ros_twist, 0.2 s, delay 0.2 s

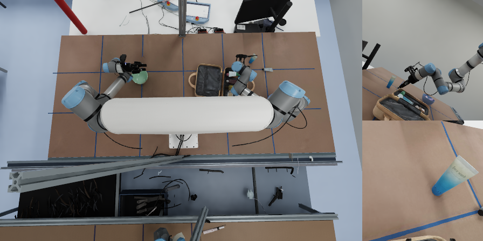R 569 -552 113, 35 -50 -79, -29 -86 42, 50. L 499 298 296, -1 -100 0, -87 1 50, 57. Camera -175 29 1620, 18 0 -98, -3 -100 0

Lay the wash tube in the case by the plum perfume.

right_twist: {linear: {x: 0.018, y: -0.023, z: -0.010}, angular: {x: 0.23, y: -0.77, z: -0.71}}
right_gripper: {position: 0.050}
left_twist: {linear: {x: 0.000, y: 0.000, z: 0.000}, angular: {x: 0.00, y: 0.00, z: 0.00}}
left_gripper: {position: 0.057}
